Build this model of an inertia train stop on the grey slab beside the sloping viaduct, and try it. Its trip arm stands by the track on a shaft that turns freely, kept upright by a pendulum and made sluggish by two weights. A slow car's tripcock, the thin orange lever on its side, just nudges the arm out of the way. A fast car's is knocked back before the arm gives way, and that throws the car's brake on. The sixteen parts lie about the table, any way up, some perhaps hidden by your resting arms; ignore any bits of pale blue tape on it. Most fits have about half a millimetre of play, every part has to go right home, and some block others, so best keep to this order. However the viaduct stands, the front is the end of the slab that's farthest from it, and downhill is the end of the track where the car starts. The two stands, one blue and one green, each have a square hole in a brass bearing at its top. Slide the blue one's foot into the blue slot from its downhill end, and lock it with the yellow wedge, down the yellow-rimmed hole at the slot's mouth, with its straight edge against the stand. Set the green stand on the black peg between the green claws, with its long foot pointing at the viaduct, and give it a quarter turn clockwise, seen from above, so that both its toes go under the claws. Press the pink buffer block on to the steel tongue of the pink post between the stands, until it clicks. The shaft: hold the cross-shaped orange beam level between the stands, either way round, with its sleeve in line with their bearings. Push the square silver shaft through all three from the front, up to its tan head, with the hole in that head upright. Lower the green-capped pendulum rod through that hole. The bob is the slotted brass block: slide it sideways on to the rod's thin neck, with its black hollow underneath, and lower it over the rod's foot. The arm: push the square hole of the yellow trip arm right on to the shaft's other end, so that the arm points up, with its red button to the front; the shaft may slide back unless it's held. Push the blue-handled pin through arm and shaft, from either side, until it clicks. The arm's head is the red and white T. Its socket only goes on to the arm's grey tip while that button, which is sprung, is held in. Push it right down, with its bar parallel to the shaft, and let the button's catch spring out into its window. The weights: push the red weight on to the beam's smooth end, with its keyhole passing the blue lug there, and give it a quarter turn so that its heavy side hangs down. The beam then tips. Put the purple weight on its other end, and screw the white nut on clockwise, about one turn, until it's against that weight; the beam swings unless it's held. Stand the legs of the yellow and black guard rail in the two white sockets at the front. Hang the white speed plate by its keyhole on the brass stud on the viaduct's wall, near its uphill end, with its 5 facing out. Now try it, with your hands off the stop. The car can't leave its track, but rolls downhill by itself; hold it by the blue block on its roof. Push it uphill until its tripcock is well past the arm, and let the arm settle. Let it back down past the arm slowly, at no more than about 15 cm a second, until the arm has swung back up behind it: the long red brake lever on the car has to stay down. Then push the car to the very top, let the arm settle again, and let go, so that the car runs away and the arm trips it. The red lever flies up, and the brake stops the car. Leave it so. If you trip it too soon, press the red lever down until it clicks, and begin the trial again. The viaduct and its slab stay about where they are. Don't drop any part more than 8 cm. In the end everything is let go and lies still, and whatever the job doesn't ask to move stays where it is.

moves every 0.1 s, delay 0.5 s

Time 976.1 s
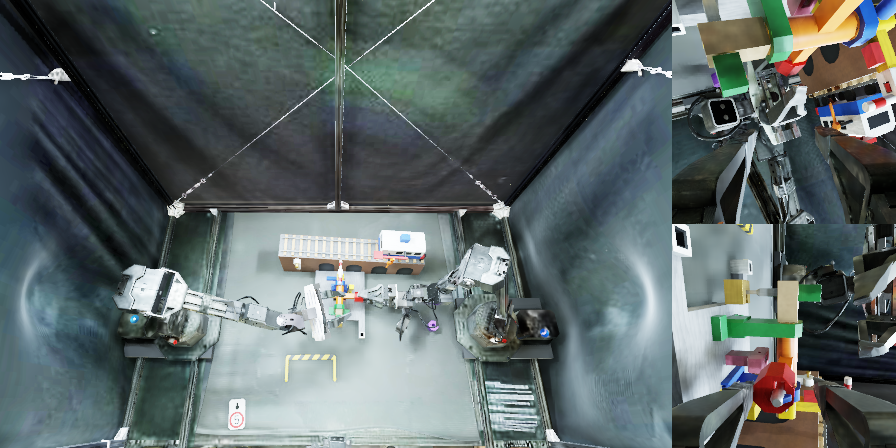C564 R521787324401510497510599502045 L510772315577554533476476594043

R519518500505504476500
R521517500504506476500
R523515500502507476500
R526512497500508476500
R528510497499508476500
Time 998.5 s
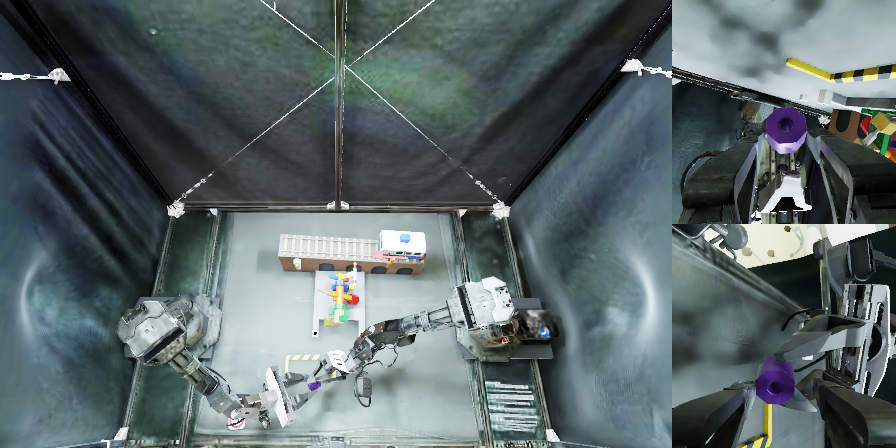C564 R487787264427545449552585500044 L487790262583550524457530586030

R511503505
R509503504
R507505502
R506507501500500497500
R505508501500500497500
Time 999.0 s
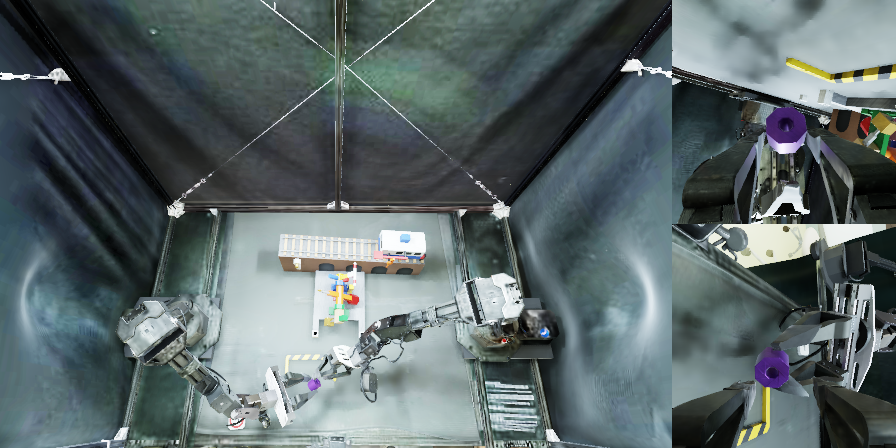C564 R490784267426544449551586500044 L487790262583550524457530586030

R505508501
R504508502
R503507502
R504508501
R504507501
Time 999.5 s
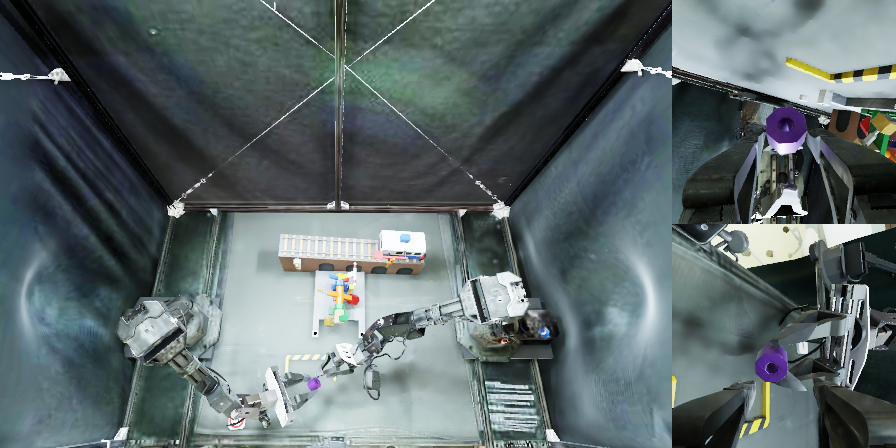C564 R492783268426544449552586500044 L487790262583550524457530585030

R504507501
R504508501
R504508501
R504508501
R503508501
R502505501
R502504501
R501504501
R501504501
R500503501
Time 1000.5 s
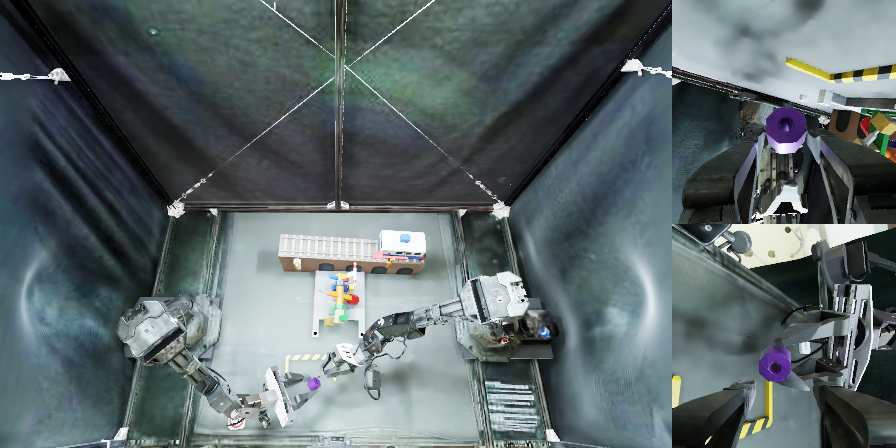C564 R492783268427545449552585500044 L487790262583550524457530585030

R501503501
R500503501
R501503501
R500503501
R501503501
R500503501
R500503501
R500503501 L497499505495494499490
R500503501 L496497509489489497490
R500503501 L494496513485485496490
R501503500 L492497515484484496490
R501503500 L491497515484483496490
R501503500 L490498516485483495490
R501503500 L490498516485483495490
R501503500 L490498517486483495490
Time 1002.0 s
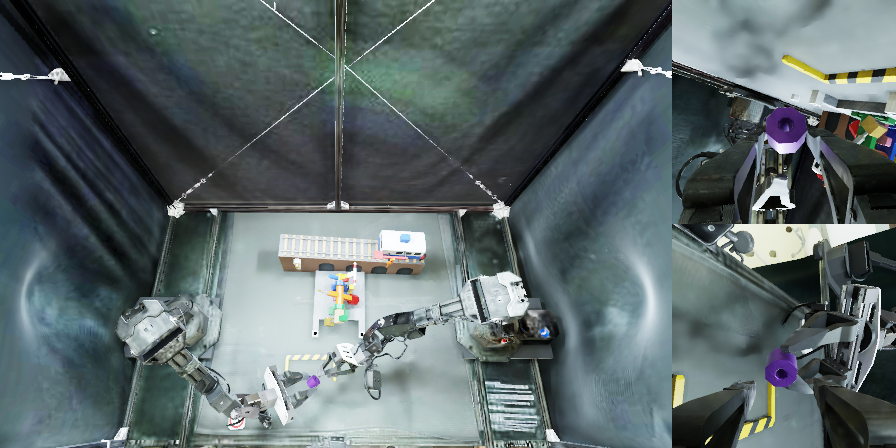C564 R493784268427546449553585500044 L486790264582551526453535581030

R501503500 L490497516485483495490
R500502499 L489499517486483495490
R500502500 L490499516486483495490
R500502500 L490498516486483495490
R500502500 L490499517486483495490
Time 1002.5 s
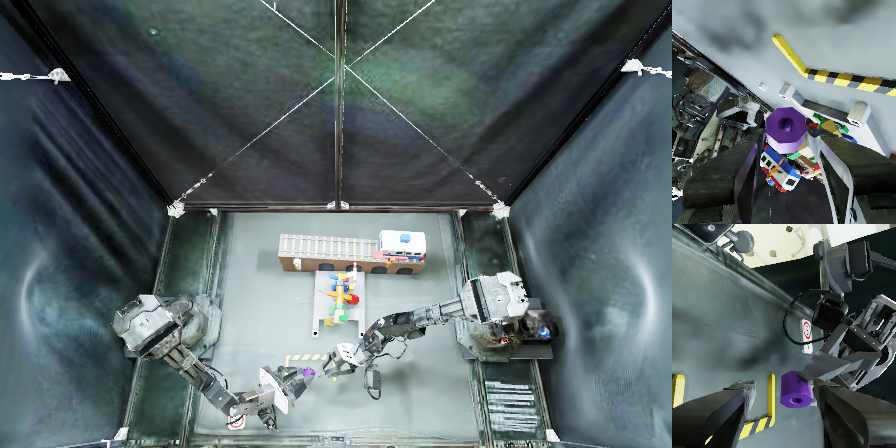C564 R493784268427546449553585500044 L484787269579551534439557555030

R500502500 L490499518486482494490
L491499518487481494490
L491498518487481494490
L492498517487481493490
L492497516486481493490
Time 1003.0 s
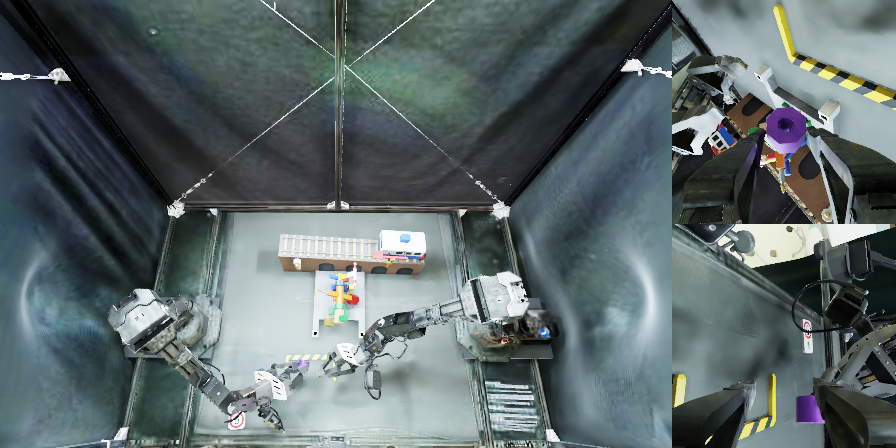C564 R493784268427546449553585500044 L479785275574553541435573521030

L492498516487481493490
L493497516487481493490
L493498514488481493490
L493498514488481492490
L494497513488481492490
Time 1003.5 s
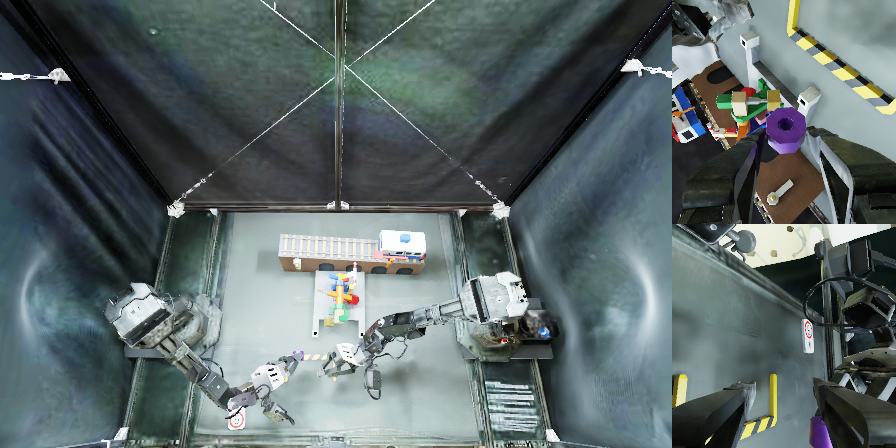C564 R493784268427546449553584500044 L475783282567556549442581487030

L495496512488481492490
L495496511488481492490
L495496510488480491490
L496496510488480491490
L496496510488480492490
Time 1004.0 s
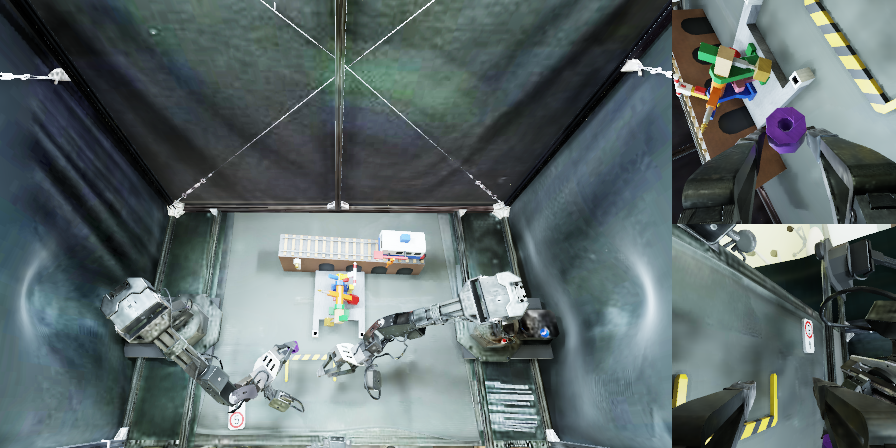C564 R493784268427546449554584500044 L471782288559559555459581458030

L496496510489480492490
L496496510489480491490
L496496509490480491490
L496497508490481492490
L498497505494487494490
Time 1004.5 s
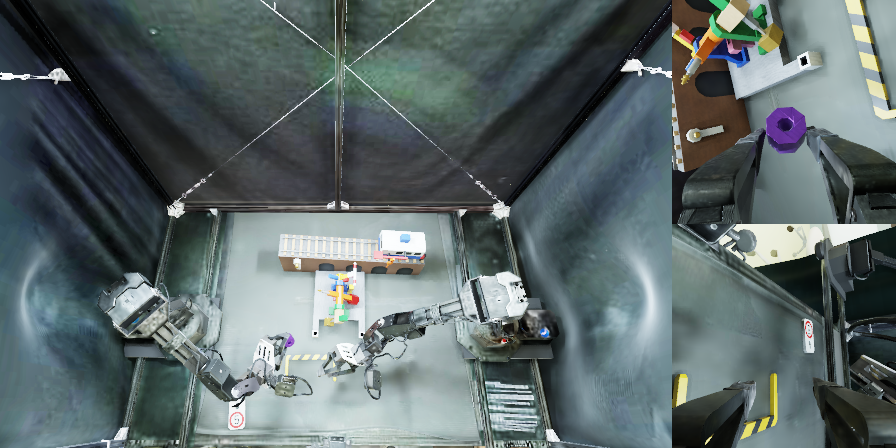C564 R493785268427546449554584500044 L467781293550562560485574435030

L499498505494487494490
L499497506493485494490
L500497506494487495490
L500497506494486494490
L499497506493484493490
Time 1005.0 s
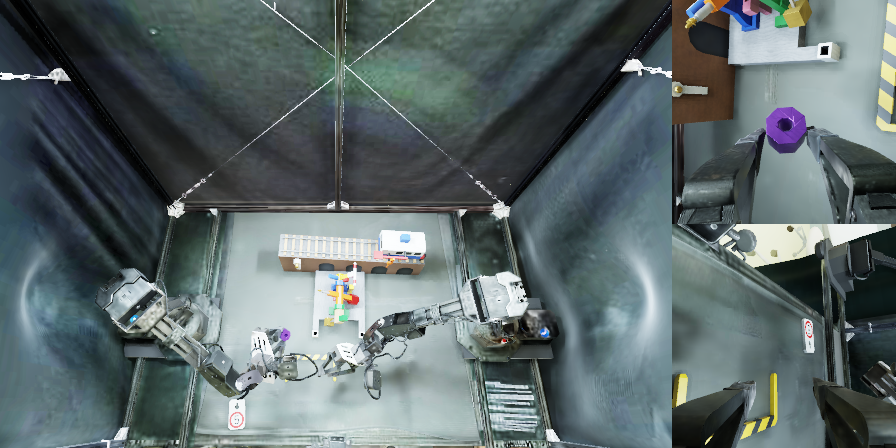C564 R493785268427546449554584500044 L464780296540566563514564424030

L499497505494487494490
L501498503497493497490
L503499501499497499490
L503499501
L503500501
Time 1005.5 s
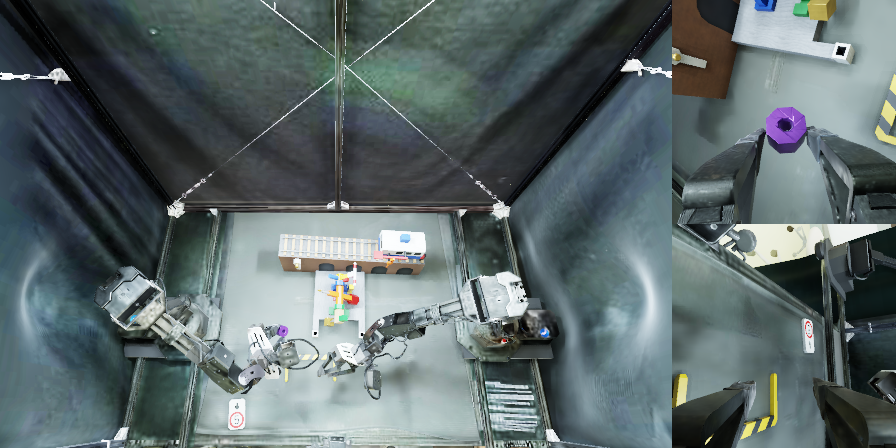C564 R493784268427546449554584500044 L462779299534569564534554423030

L503500501
L503500501
L503500501
L503500501
L503500501
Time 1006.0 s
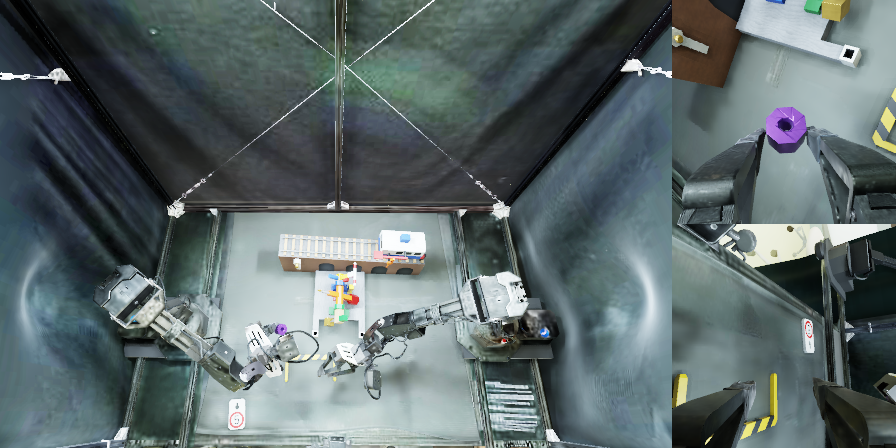C564 R493784268427546449554584500044 L462778299531571563542550424030

L503500501
L502500501
L502501501
hold
hold
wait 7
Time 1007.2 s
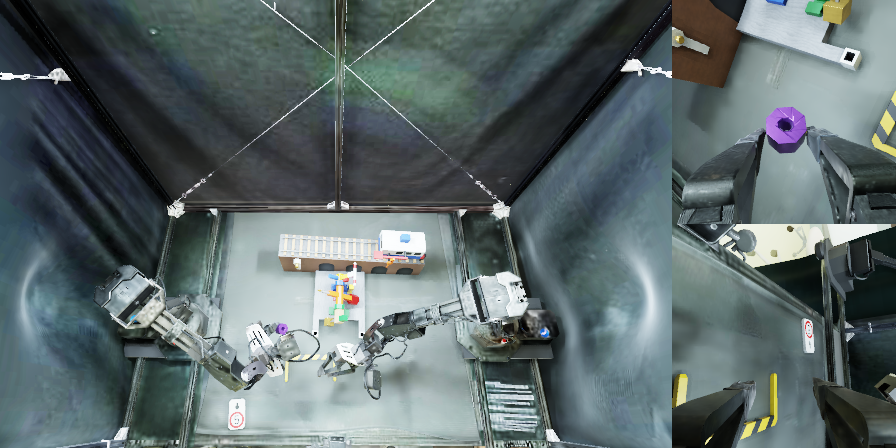C564 R493784268427546449554584500044 L462778300530571564543550424030

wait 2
L498499502497493497490
L496498504494485494490
L494498506492481493490
L494496506492480493490
L494495506492480493490
L495494505492480492490
L495495505492479493490
L495494504492479493490
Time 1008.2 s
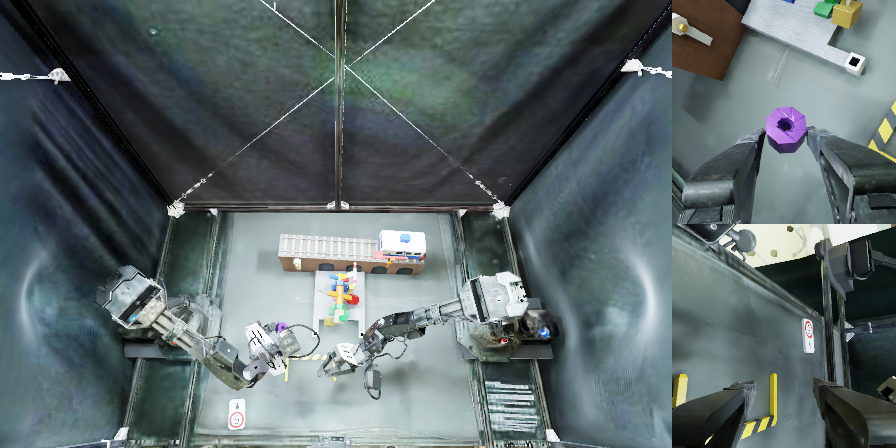C564 R493784268427546449554584500044 L462778301527572564553544428030

L495494504492479493490
L496494503493479493490
L497494503493479493490
L497495504493479493490
L497495503493479494490
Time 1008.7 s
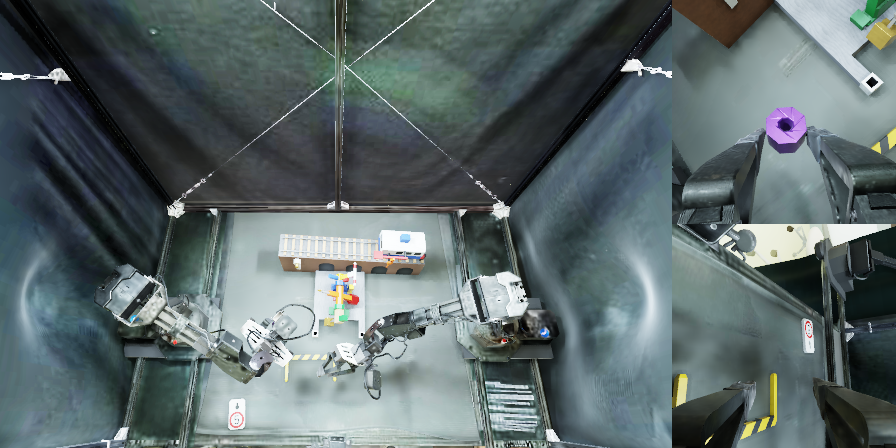C564 R493784268427546449554584500044 L460777303515576563578529445030

L497494503493479494490
L498494503494479494490
L499495503494479494490
L500495503494479494490
L500495502494479495490
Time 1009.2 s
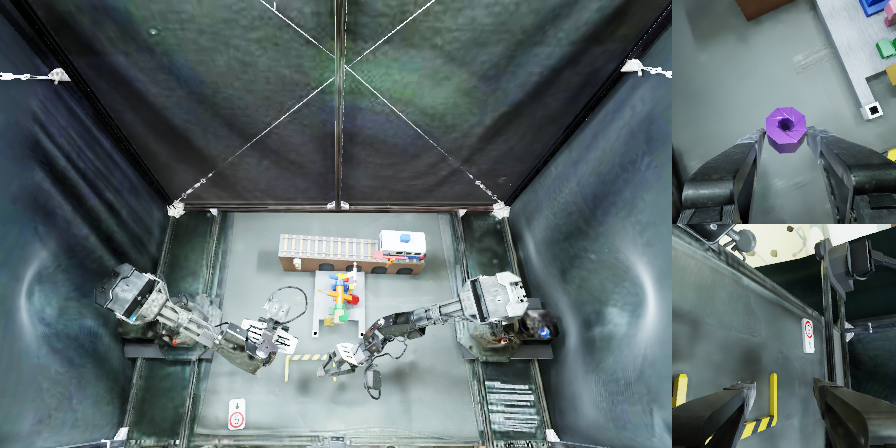C564 R493784268427546449554584500044 L458775305505581558595515472030

L501495502494479495490
L501496502494479496490
L502496503494479496490
L503496503495478496490
L504496503495478496490
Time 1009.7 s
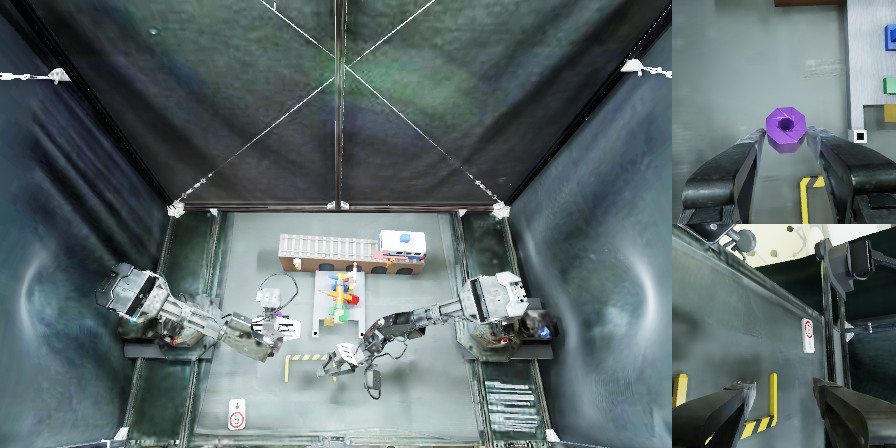C564 R493784268427546449554584500044 L458773306495586551600503505030

L504495503495479497490
L505496503494479497490
L507496503494478497490
L507496504495478497490
L508495504495478497490
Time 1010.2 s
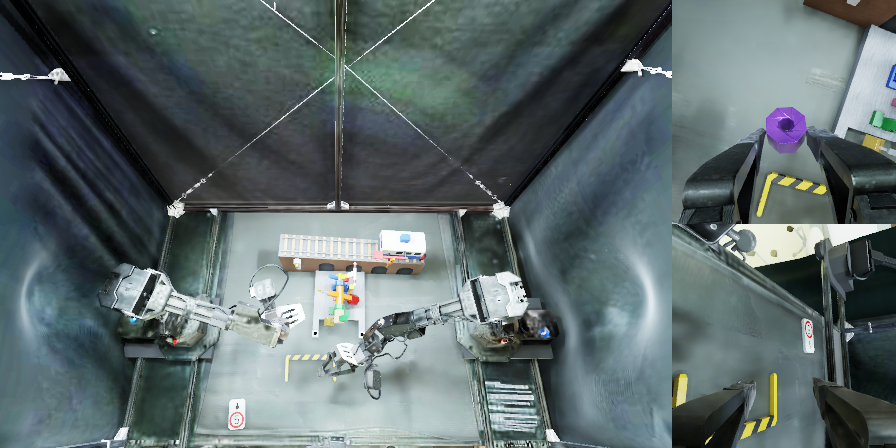C564 R493784268427546449554584500044 L460771308487590542592495538030

L510495505495479497490
L511495506494478497490
L512495507495478497490
L513496508495478498490
L515496509494479498490
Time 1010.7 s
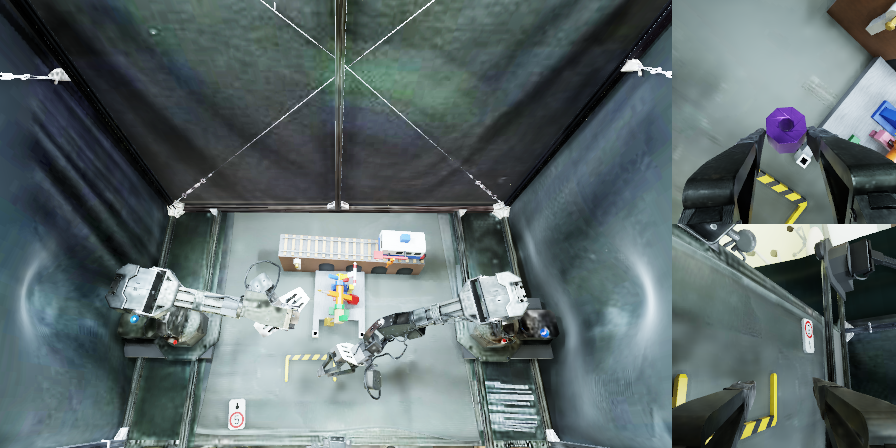C564 R493784268427546449554584500044 L462770310481593531575493565030

L516496510494479497490
L519497513494478497490
L521498513494479497490
L515498508496486498490
L513500506496492498490
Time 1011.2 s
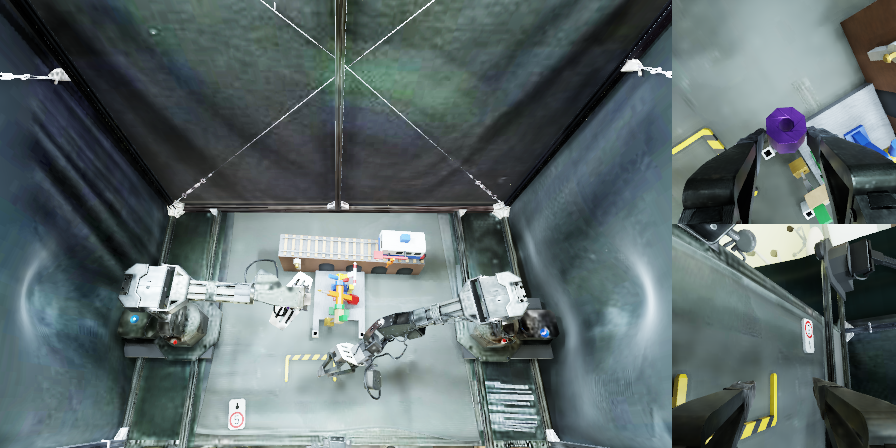C564 R493784268427546449554584500044 L469768314477596518544494589030

L513501504497494498490
L512502506497494498490
L510501506497495498490
L509500504497496498490
L508500502498497498490
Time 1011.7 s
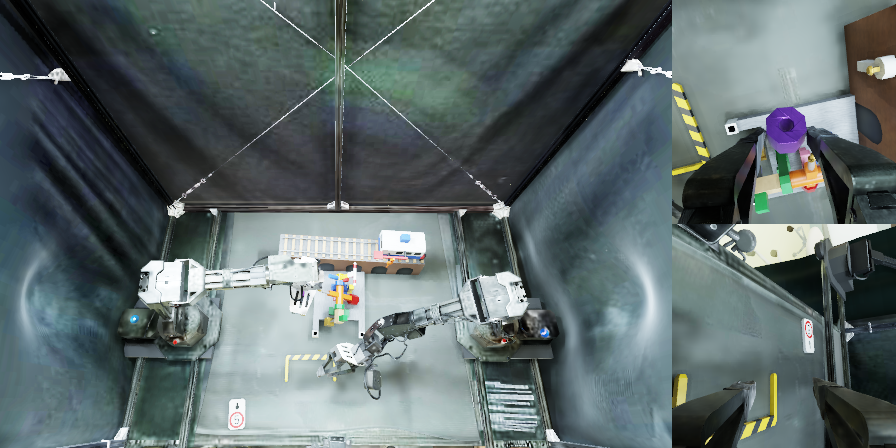C564 R493784268427546449554584500044 L476767321478597506516497599030

L507499501498497498490
L507499501498498498490
L508500502497497498490
L506499501498498499490
L503498498
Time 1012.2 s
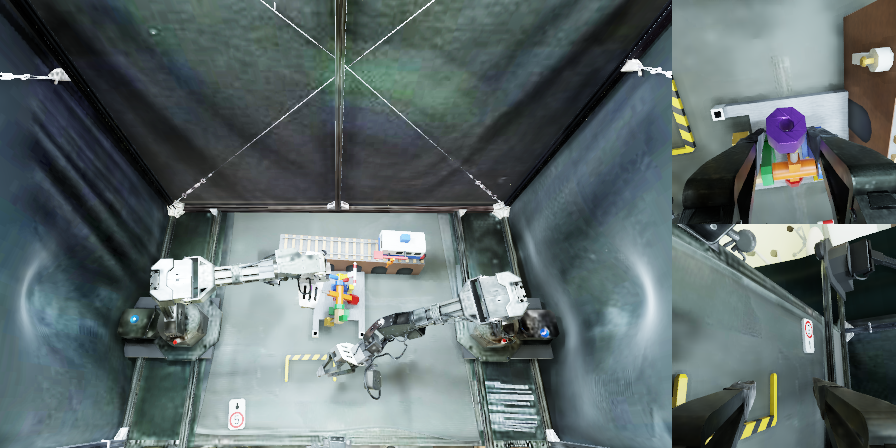C564 R493784268427546449554584500044 L481769325479598503508499600030

L501497497
L500497496
L500497496
L500497496
L500497496
